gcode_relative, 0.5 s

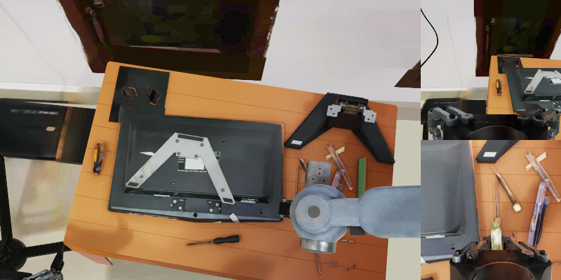R 315 -174 16, 17 -5 -98, -26 -97 0, 18. L 292 327 188, 78 -22 -59, -25 -97 4, 103. Camera 153 29 1135, 29 -3 -96, -12 -99 0

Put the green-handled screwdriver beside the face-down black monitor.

T1 G91 G1 X0.2 Y-0.8 Z34.2 A0.0 B0.0 C0.0 S11.7
